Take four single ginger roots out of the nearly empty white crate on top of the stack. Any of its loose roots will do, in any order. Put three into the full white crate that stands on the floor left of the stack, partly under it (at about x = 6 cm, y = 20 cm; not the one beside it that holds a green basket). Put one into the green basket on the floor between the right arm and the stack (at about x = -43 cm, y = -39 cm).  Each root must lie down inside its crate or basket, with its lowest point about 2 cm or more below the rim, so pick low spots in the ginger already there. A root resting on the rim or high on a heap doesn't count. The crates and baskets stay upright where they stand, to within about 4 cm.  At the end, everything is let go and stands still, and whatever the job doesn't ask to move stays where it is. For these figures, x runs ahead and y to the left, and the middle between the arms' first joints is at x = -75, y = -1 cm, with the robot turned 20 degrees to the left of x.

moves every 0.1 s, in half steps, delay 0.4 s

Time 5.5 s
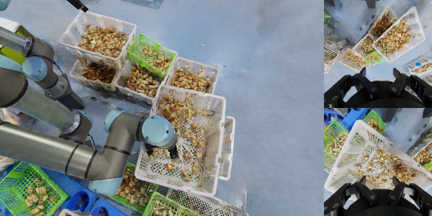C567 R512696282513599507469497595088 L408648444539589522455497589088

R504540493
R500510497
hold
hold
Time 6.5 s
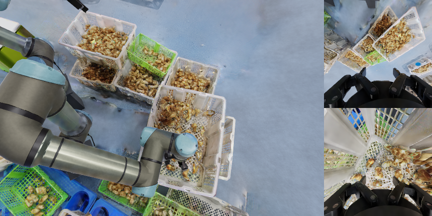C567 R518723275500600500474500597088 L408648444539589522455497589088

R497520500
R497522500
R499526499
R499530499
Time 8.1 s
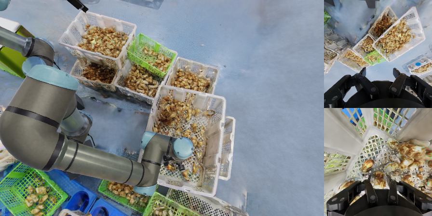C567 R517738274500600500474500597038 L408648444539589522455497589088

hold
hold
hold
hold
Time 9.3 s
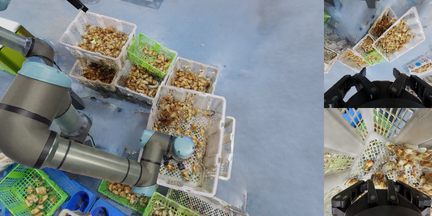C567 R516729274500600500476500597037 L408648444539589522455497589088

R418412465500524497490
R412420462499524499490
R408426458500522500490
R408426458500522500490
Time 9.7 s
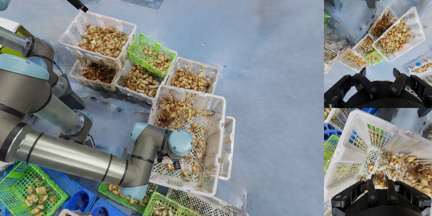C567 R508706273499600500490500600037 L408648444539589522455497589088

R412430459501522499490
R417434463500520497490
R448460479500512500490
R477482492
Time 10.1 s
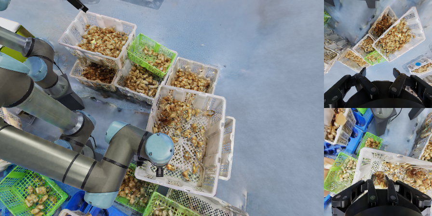C567 R491692265499600500505500600037 L408648444539589522455497589088

R501500501
R501498501
hold
hold
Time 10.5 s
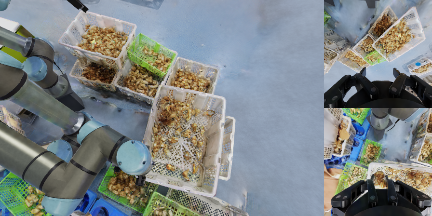C567 R481684261500600500514500599037 L408648444539589522455497589088

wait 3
R484508488500502500490
R443528458500506500490
R391558429500512500490
R354584422500518500490
R348598435500518500490
R370594458500516500490
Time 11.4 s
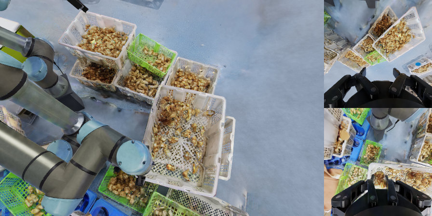C567 R479684259500600500514500599037 L408648444539589522455497589088

R414568478500510500490
R461532491
R490508499
R500502500
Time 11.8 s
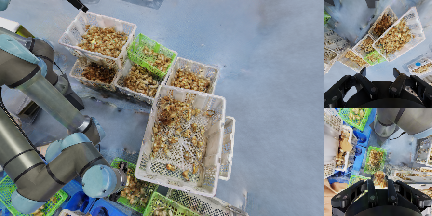C567 R452701246500600500525500597037 L408648444539589522455497589088

hold
hold
hold
hold
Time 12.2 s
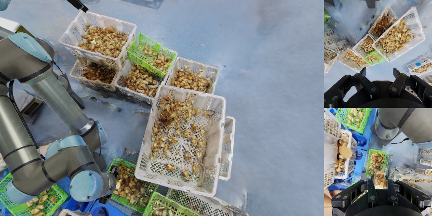C567 R447705245500600500527500596037 L408648444539589522455497589088

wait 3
R501502499
R507510490
R513520477500502500490
R520534467
R525546458500506500490
R529560451
R533572446500506500490
R533584444500506500490
R532596445500508500490
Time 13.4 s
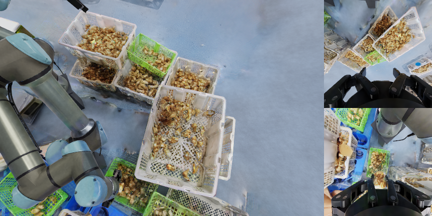C567 R450710241500600500528500596037 L408648444539589522455497589088

R528606449500508500490
R524616457500508500490
R518622463500508500490
R513628471500508500490
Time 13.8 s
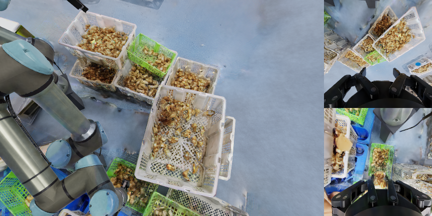C567 R456725229500600500532500595037 L408648444539589522455497589088

R506628481501508501490
R500628492501508501490
R493624502500510500490
R486620512500510500490
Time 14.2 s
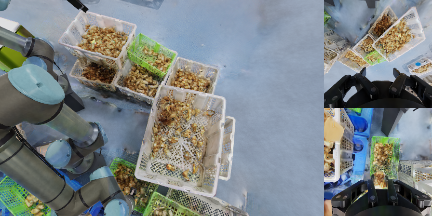C567 R460744223500600499536500593037 L408648444539589522455497589088

R481612520500508500490
R478604526501508501490
R476592532500508500490
R473582535500508500490
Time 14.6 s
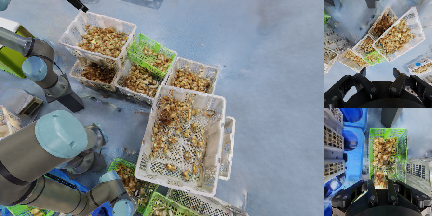C567 R460768222500600500542500591037 L408648444539589522455497589088

R472570536
R473560538500506500490
R476550535
R478540532500506500490
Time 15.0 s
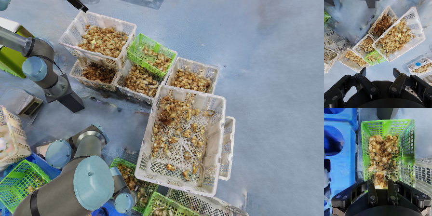C567 R456788227500600500547500588037 L408648444539589522455497589088

R482530525
R487520520
R492512512501502501490
R496506504
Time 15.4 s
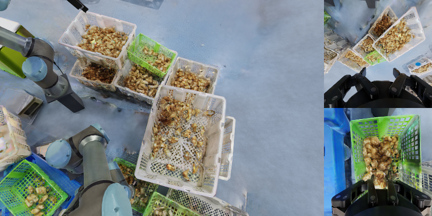C567 R452797233500600499549501587037 L408648444539589522455497589088

hold
hold
hold
hold
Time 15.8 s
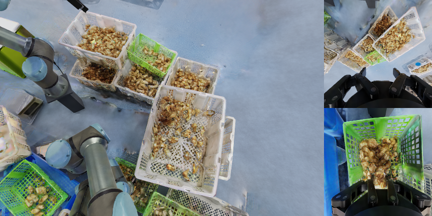C567 R449801237499600500551500586037 L408648444539589522455497589088

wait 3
R500510500
R500522500
R499526501
R499526501
R499526501
R499526501
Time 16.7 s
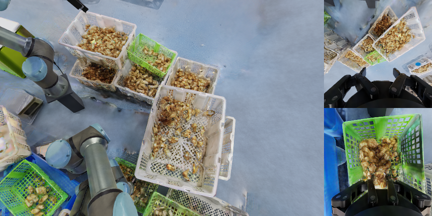C567 R449802236500600500551500586037 L408648444539589522455497589088

R499520501
R499510501501500499518
R499504501500500500518
R500502503500500500518
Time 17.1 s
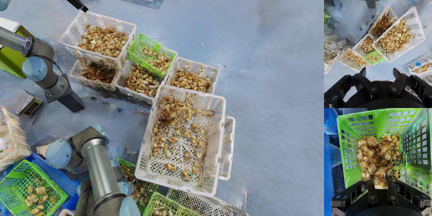C567 R449807236499600500551500586037 L408648444539589522455497589088

R499502504500500500510
hold
R499502504
R499500504
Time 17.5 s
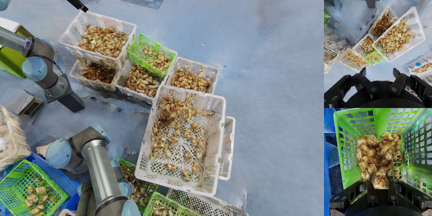C567 R449808236500600500551500586050 L408648444539589522455497589088

hold
hold
hold
hold
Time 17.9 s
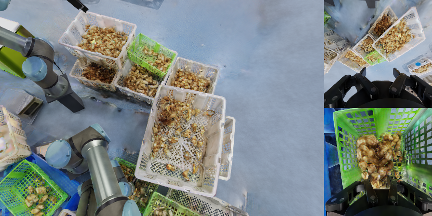C567 R449808236500600500551500586055 L408648444539589522455497589088

R500482503
R500464503
R501432499
R501416499
R503406497
R501410499
R501444499
R501476499
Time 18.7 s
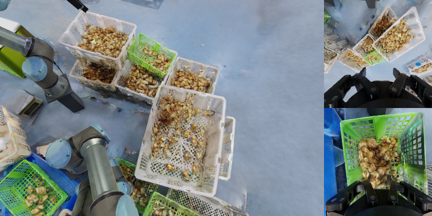C567 R449798237500600500551500586055 L408648444539589522455497589088

hold
hold
hold
L507498498
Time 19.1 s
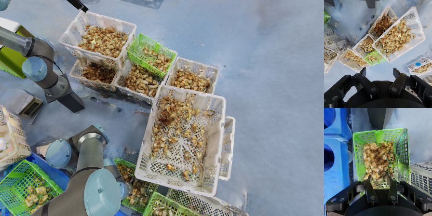C567 R449787237500600500551500586055 L408648444539589522455497589088

L527492492499502501500
L559482484497504500500
L592476471496506502500
L623472459494506503500
L651474441493508504500
L676480423492510506500
L697490400492512506500
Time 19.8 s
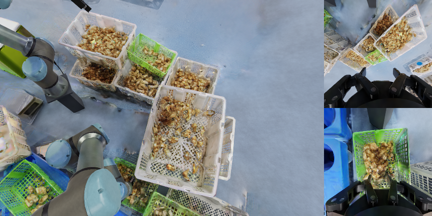C567 R449787237500600500551500586055 L415646442539590521456498590088

L715504375492512506500
L724522351493514507500
L727542324492514509500
L722564297492514509500
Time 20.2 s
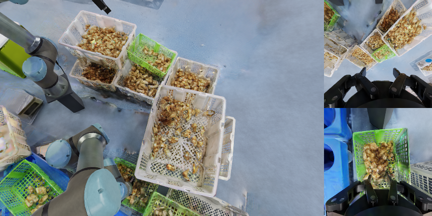C567 R449787236500600500551500586055 L448641428537592514462501593088

L709588273493512510500
L629564350496508507500
L617578339496508507500
L616602308496510507500
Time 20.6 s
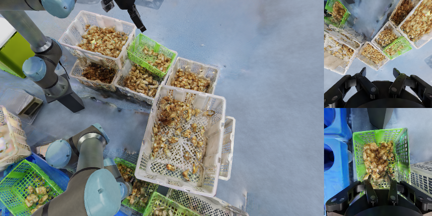C567 R449787236500600500551500586055 L489648398533594506470504595088

L600590328497510506500
L579600330497508506500
L571622306497508509500
L562606328496508507500
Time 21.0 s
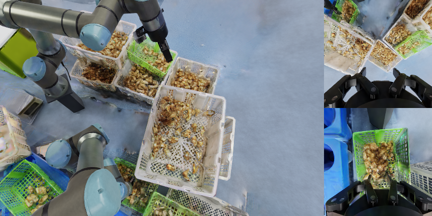C567 R449787236500600500551500586055 L511660370529596502475506597088

L541612339499508507500
L531626326499508507500
L529668273500510508500
L510656302499508507500
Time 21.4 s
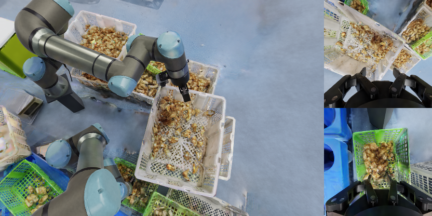C567 R449787236500600500551500586055 L528684330524597498481506598088

L494640333500506506500
L488616366500506506500
L487588403500504506500
L491556442
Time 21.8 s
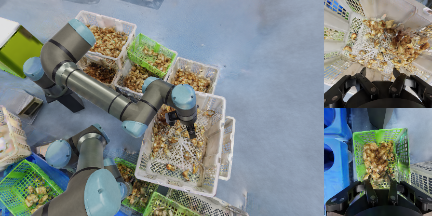C567 R449787236500600500551500586055 L533708297520598497486506599088

L496526475
L498508493
hold
hold
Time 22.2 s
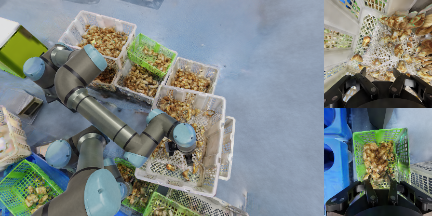C567 R449787236500600500551500586055 L531725277516599496489506599088

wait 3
L501510501500500500472
L504516501500500500472
L506520503500500500473
L506520503500500500488
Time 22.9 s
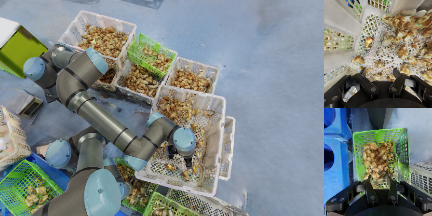C567 R449787236500600500551500586055 L531726276516599496489506599088

L506522503
L503532503
L501528501
L501528501
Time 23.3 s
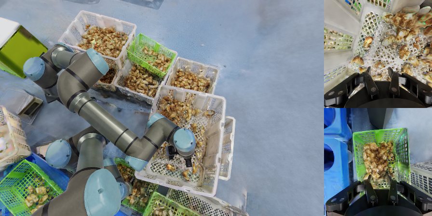C567 R449787236500600500551500586055 L531729276516599496489506599060

L500530500
L499530501
L499524501
L500520503
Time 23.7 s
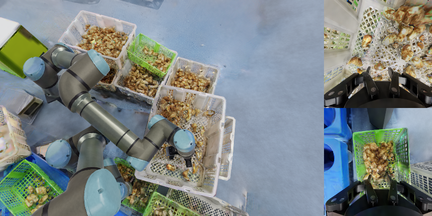C567 R449787236500600500551500586055 L532733276517599496489506599060

L501514501500500500460
L500508500500500500460
L500502500500500500460
L500502500500500500460
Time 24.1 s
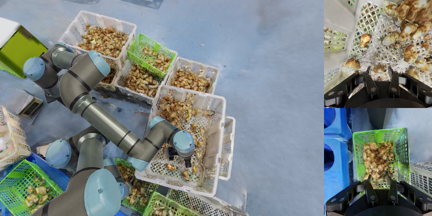C567 R449787236500600500551500586055 L531738276517599496489506599060

L501500501500500500460
L501500501500500500460
hold
hold
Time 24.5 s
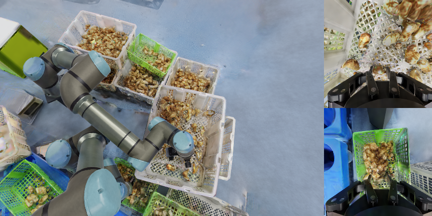C567 R449787236500600500551500586055 L531739276517599496489506599045

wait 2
L499476501
L500452503
L504416520
L510392534497498497490
L512392563494498497490
L514400579494496497490
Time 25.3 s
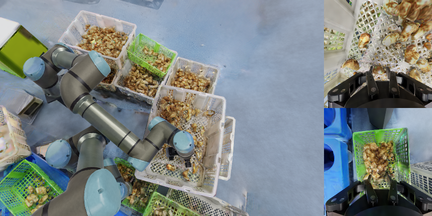C567 R449787236500600500551500586055 L531738277516599496489506599045

L513414597494496497490
L511418600494496497490
L508422603493498499490
L508422603493498499490
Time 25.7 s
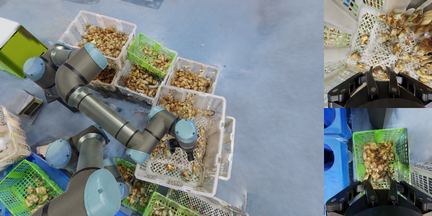C567 R449787236500600500551500586055 L533719287517598494487508599045

L508424603494496497490
L507424604494496497490
L508422603494496497490
L507422604494498497490
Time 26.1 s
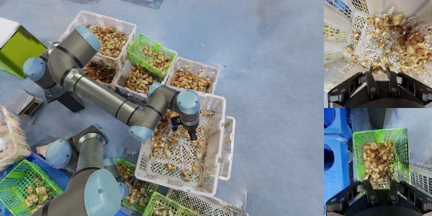C567 R449787236500600500551500586055 L535705305518598491485512598045

L508424603494496497490
L507424604494496497490
L508424603493496499490
L508420603493498496490
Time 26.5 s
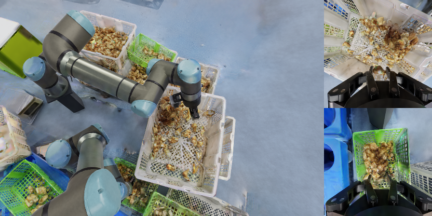C567 R449787236500600500551500586055 L537693324520597488483515597045

L508420603493498496490
L508422603494498497490
L508420603494496497490
L508422603494496497490
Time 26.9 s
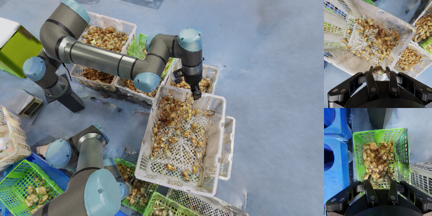C567 R449787236500600500551500586055 L539680343521597485481519596045

L506432599494496497490
L507432592494498497490
L503462555
L501484523
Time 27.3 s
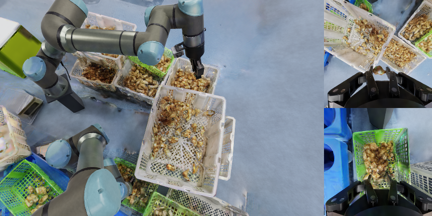C567 R449787236500600500551500586055 L540668360522596482480523595045

hold
L499494499
L499494499
L499494499
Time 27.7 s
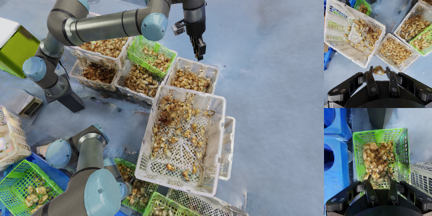C567 R449787236500600500551500586055 L541658374524595480478526594045

hold
hold
hold
hold
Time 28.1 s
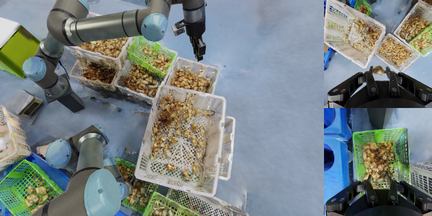C567 R449787236500600500551500586055 L541658374524595480479526594045

hold
L512518505
L543566521501498499490
L584638545503494497490
L616716572503492497490
L625778597506492497490
L579698571504494498490
L568718583504494498490
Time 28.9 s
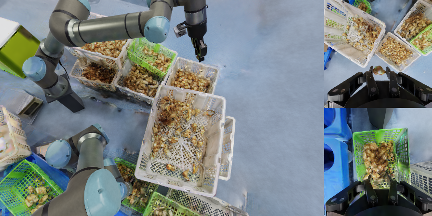C567 R449787236500600500551500586055 L545664376525595480478526594045

L560770603503492497490
L551736592503494497490
L526738595506494497490
L507762604506492497490
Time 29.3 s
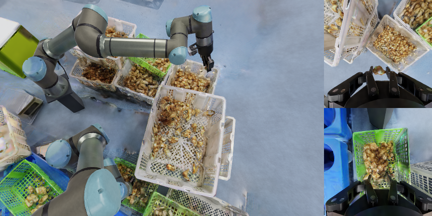C567 R449787236500600500551500586055 L564704390528595484475524594045

L503728593504494498490
L484704581503494500490
L474698577504494498490
L461726589504492498490
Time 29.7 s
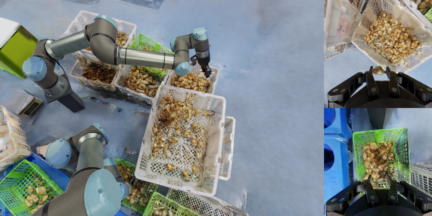C567 R449787236500600500551500586055 L573755410531594488471522593045

L468642555
L482568525
L493524507
L499506501
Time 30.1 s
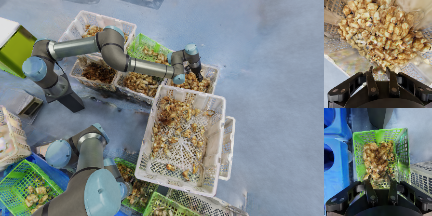C567 R449787236500600500551500586055 L569792425533594491467520592045

L496508502
L496508502
L496508502
L499506501
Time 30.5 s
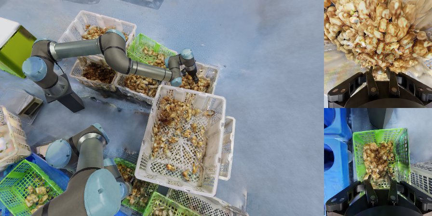C567 R449787236500600500551500586055 L567799428533594492466520592045

L499504501
hold
hold
hold
L500512500
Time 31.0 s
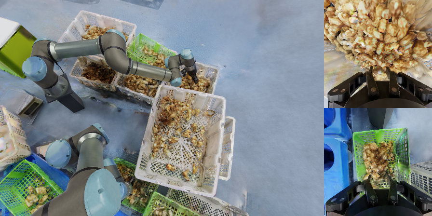C567 R449787236500600500551500586055 L567800428533594492466520592045

L500524500
L500526500
L500524500
L501524499
L501522499
L501518499
